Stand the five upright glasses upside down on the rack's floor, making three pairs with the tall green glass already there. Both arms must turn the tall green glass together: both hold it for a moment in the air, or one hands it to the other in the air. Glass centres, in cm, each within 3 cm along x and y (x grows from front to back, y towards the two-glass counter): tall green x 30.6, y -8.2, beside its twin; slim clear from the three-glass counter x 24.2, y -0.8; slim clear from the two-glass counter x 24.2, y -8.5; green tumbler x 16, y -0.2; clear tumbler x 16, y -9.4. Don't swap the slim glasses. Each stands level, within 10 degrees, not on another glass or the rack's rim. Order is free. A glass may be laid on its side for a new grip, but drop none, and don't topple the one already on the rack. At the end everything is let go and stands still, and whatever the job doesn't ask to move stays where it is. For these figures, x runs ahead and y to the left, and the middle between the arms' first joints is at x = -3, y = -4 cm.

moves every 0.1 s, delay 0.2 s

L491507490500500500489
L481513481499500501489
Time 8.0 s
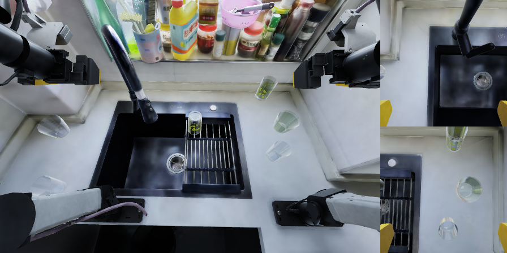C559 R579569324500587549600500501094 L427571327499588547600501501092

L483511481500501501495
L484509480502503501500
L483512478503503500500
L482514476502503500500
L483515476502504501500
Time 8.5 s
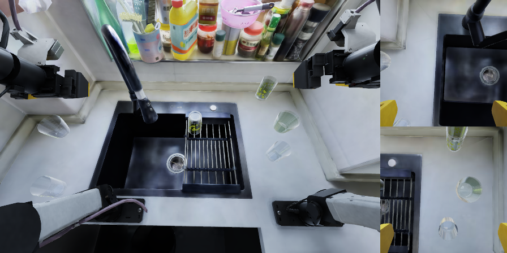C559 R579569324500587549600500501094 L419577319496590544600502505084

L483516476503505502500
L482518475503505502500
L490511484503506502500
L491511485503506502500
L488514482504505502500
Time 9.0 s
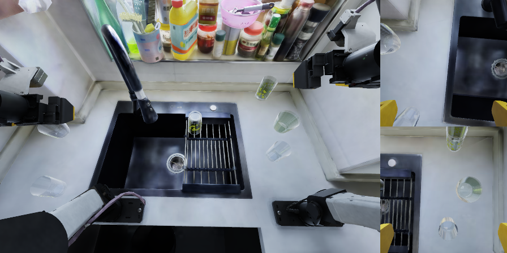C559 R579569324500587549600500501094 L409586307494590543600503507084

L483519475503503503500
L489513483504504503500
L490513484504505503500
L488515481504504504500
L485520476504503504500
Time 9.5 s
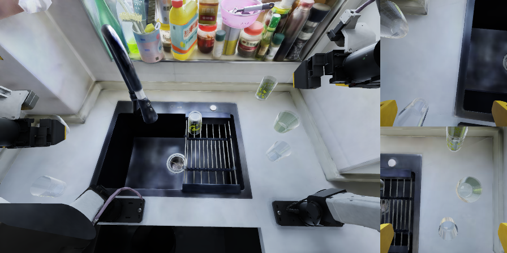C559 R579569324500587549600500501094 L403593298491590543599505509084

L490515483504505504500
L490514484504505504500
L488516481505504505500
L486520476505503506500
L491514484504504505500
